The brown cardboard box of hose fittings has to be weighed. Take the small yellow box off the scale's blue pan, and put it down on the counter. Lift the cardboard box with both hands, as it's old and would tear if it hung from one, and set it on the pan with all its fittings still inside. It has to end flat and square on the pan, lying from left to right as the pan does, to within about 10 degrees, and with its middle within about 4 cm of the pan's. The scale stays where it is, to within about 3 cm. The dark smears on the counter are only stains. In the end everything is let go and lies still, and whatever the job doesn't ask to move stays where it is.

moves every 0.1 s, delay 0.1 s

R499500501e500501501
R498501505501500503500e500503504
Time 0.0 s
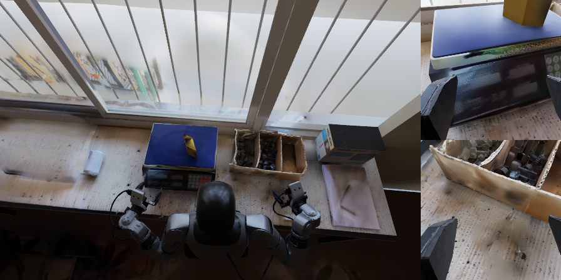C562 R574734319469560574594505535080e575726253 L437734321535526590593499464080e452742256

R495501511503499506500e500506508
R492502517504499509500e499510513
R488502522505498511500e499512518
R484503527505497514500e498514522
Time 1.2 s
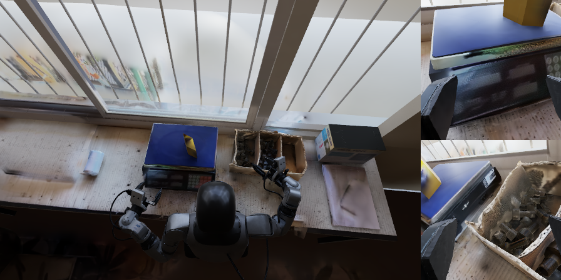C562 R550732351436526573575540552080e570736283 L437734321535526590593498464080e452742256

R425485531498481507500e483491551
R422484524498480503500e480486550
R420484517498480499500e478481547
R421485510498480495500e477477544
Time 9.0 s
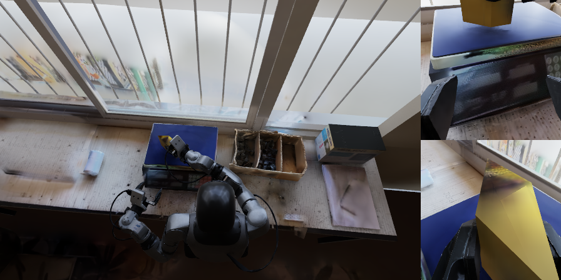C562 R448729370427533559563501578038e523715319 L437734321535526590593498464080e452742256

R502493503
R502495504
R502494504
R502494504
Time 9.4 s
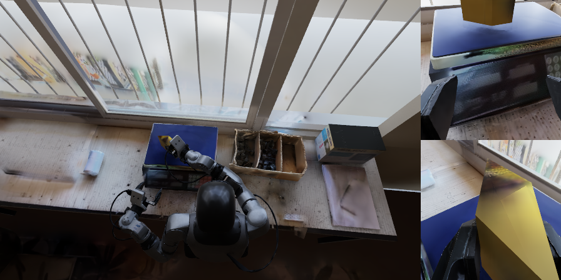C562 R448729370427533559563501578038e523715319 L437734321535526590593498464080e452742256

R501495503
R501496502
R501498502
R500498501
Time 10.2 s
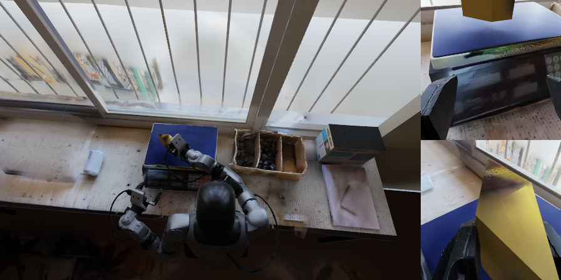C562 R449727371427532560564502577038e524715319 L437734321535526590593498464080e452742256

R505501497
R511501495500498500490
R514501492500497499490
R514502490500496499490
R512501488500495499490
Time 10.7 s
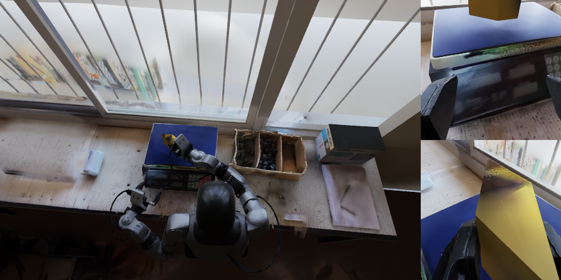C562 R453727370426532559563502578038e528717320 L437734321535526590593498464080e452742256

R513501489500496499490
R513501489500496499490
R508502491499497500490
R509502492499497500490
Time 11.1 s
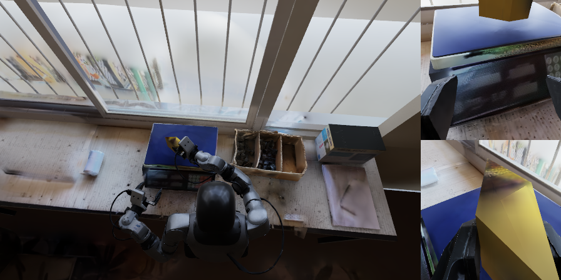C562 R458727367424532557560501580038e533720320 L437734321535526590593498464080e452742256

R511502492
R515502492499497500490
R514501491499496500490
R515500492500497500490
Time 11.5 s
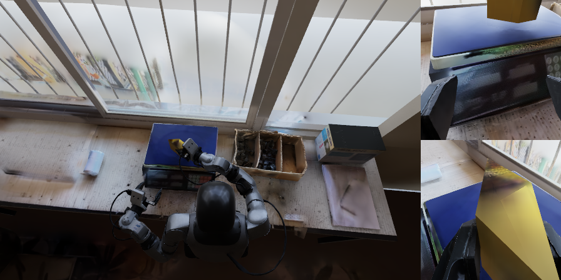C562 R463727364422532554558501582038e539722320 L437734321535526590593498464080e452742256

R514500490499496500490
R514500491499497500490
R511500493
R510500493499498501490
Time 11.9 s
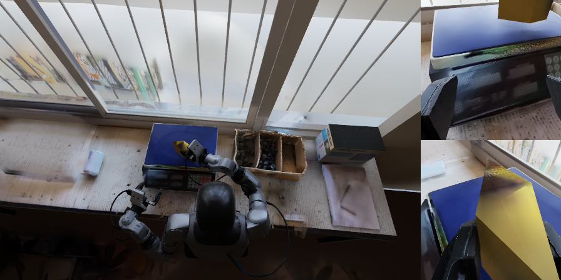C562 R467727362421532552555500584038e544723319 L437734321535526590593498464080e452742256

R513501493499497501490
R516501493499497500490
R515500493499497500490
R515500492499497501490
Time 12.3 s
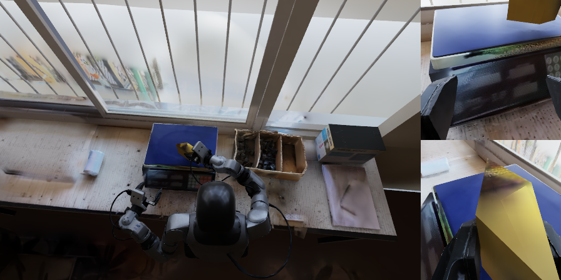C562 R472727359419532549552501585038e548723318 L437734321535526590593498464080e452742256

R516501492499497501490
R516500492499497501490
R510499494
R511500495499498500490
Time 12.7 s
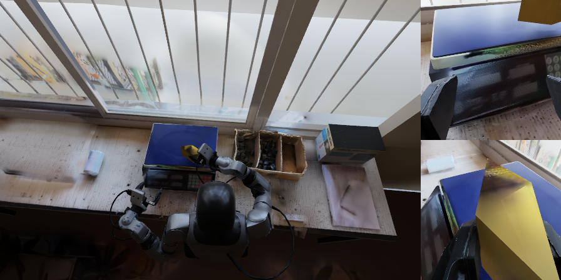C562 R477727356417532546549501587038e554724316 L437734321535526590593498464080e452742256

R513501494499498500490
R517502494499498500490
R516501492499497501490
R516500493
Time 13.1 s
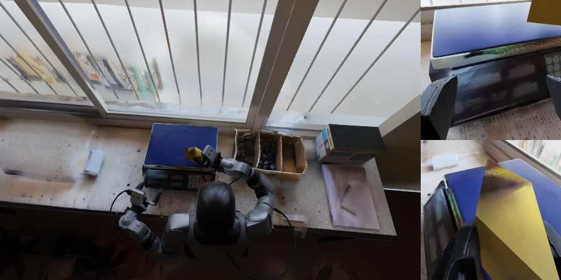C562 R481727354416532544546501589038e558724314 L437734321535526590593498464080e452742256

R515499493499497501490
R515498493499497501490
R512499496
R512499495499498501490
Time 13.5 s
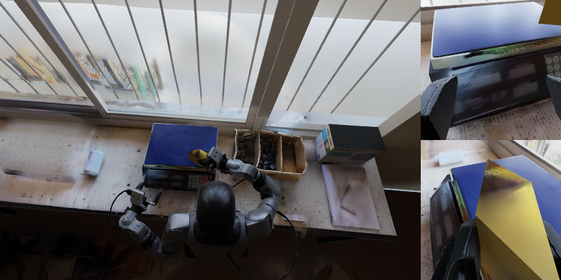C562 R486727351414533540543501590038e564724312 L437734321535526590593498464080e452742256

R514499495
R517500495500498501490
R516500494
R516499494500498501490
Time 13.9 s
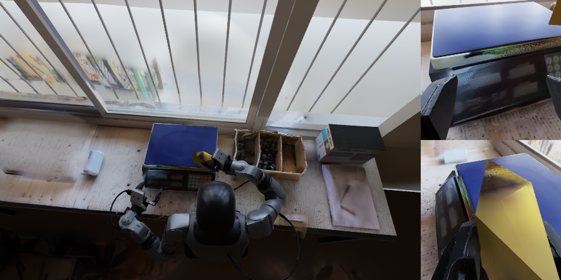C562 R491727348413532537540502592038e568723309 L437734321535526590593498464080e452742256

R516499494500498501490
R517499495500498501490
R512499497
R513499497500499500490
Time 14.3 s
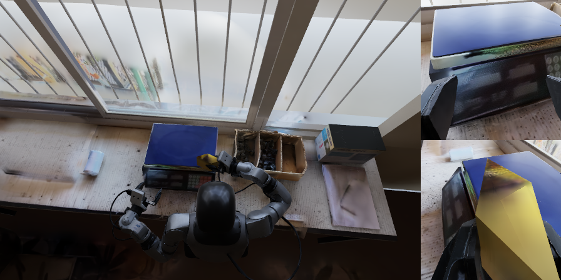C562 R496727345412532534537502593038e573722305 L437734321535526590593498464080e452742256

R515500496499498500490
R518501496
R517499495500498501490
R517499494
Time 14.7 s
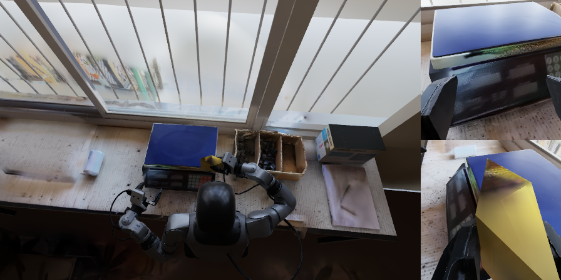C562 R500727343411532532534502594038e576721301 L437734321535526590593498464080e452742256

R517499495500498501490
R517499495
R514500498500499500490
R514501498
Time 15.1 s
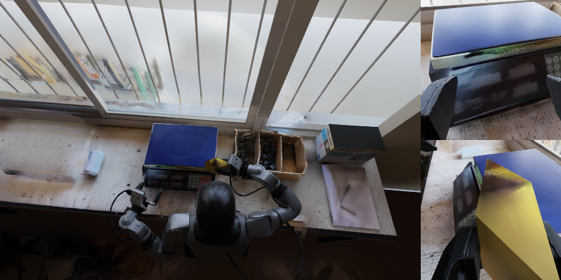C562 R505726340409531528531502595038e580719297 L437734321535526590593498464080e452742256

R515501497500499500490
R518503496500499500490
R518502496500498500490
R519502497
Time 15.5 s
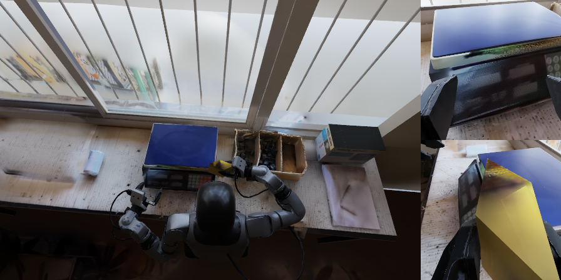C562 R509727338408531525527503596038e582718292 L437734321535526590593498464080e452742256

R519502497500499499490
R518502496
R517505496500499500490
R516508496500499500490
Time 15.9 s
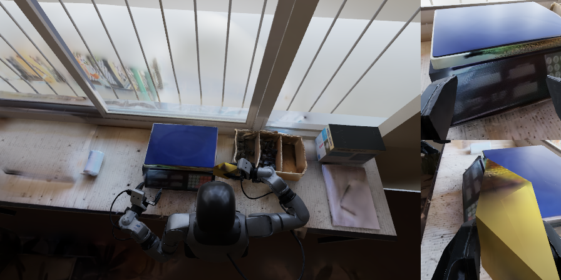C562 R514727335408531523524502597038e584717288 L437734321535526590593498464080e452742256

R516510497
R517510497500499499490
R517511496
R517511496500499499490
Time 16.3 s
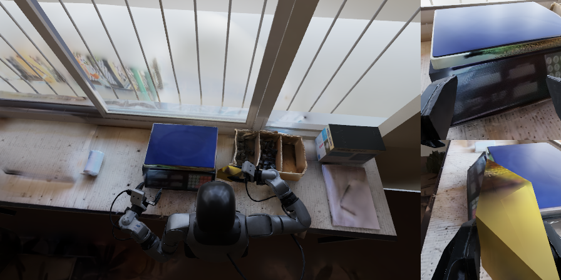C562 R519730333407530520522502598038e585717284 L437734321535526590593498464080e452742256

R513508497
R511510498
R511514497499500499490
R512517496
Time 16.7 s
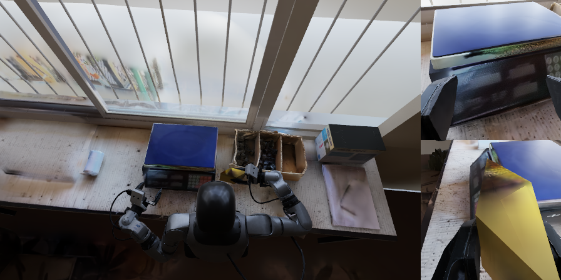C562 R522733331406530518519501598038e585717281 L437734321535526590593498464080e452742256

R511517496
R510518495498500499490
R510518495
R511519494498500499490
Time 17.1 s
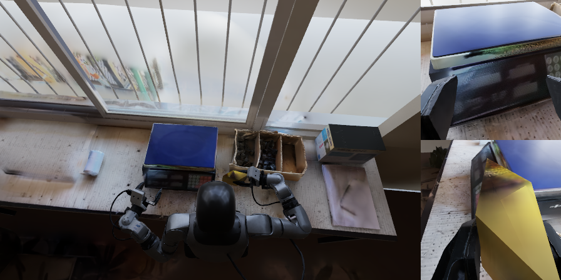C562 R525737330406530518518500598038e585719278 L437734321535526590593498464080e452742256

R510520494
R510519494498499499490
R510520494
R510520494
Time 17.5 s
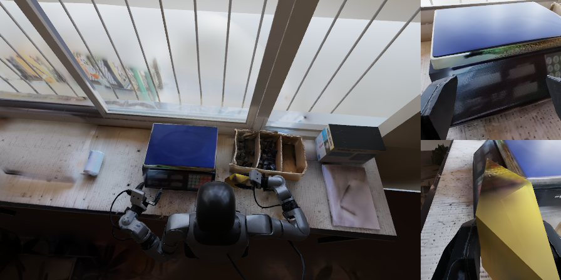C562 R527742328406530516517500599038e584721276 L437734321535526590593498464080e452742256

R509520493
R509520493497500499490
R509519493
R509520493497500499490
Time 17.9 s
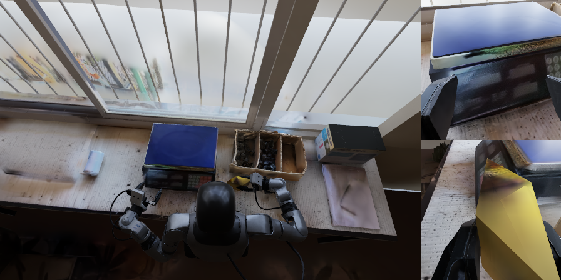C562 R529748326406530515516500599038e582724275 L437734321535526590593498464080e452742256

R508520493
R508521492497500500490
R508521492
R508520492497499499490
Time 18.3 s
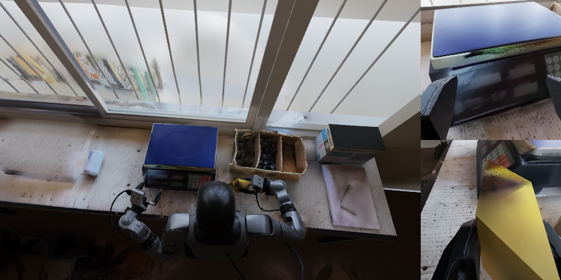C562 R531753325406530514515500599038e581726275 L437734321535526590593498464080e452742256

R507520493497500499490
R506520494
R504515495
R503512495
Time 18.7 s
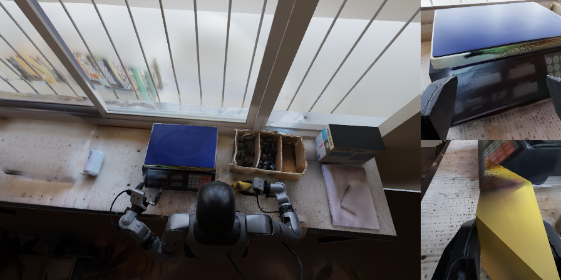C562 R532758324406530514514500599038e579729275 L437734321535526590593498464080e452742256

R502510495
R502508496497500499527
R503506496497500499527
R503506495497500499519
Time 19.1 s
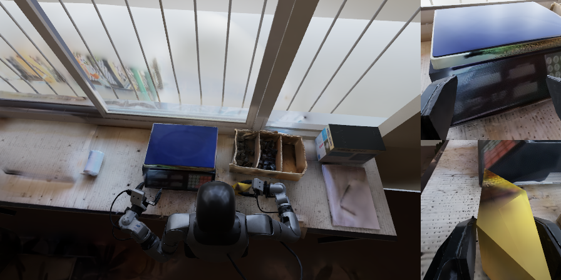C562 R532759324406530513514499599053e578730275 L437734321535526590593498464080e452742256

R503506495497501499500
R503506495497501500500
R502506495496501500500
R502505496497501500500e503497499
